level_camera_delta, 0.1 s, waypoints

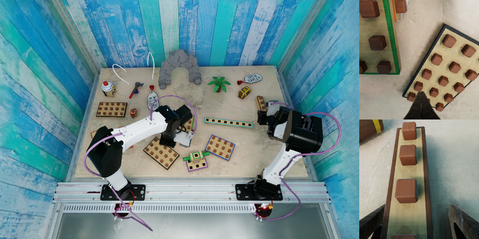R 440 930 568, -1 54 84, 100 2 0, 55. L -69 847 365, -7 100 7, -21 5 -98, 0. Camera 943, -2 87 49, 100 2 0

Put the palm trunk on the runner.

R496490519506498498501 L500500500500500500500
